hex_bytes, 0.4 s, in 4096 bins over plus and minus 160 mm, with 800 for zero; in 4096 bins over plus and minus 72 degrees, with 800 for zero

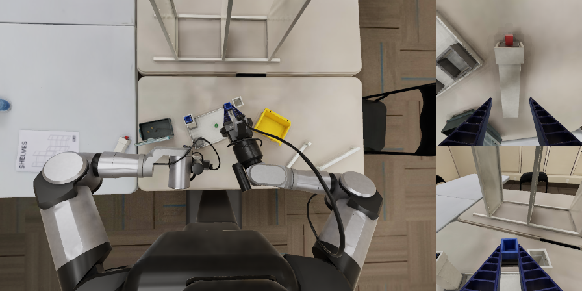R 65 628 164, -34 25 91, 94 1 34, 24. L -129 782 -44, -8 100 2, -24 0 -97, 59. Camera 849, 4 100 2, 100 -4 0

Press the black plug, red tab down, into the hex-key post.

7C2A4B8B17FA7FF7FEFF28008008008008008006AF
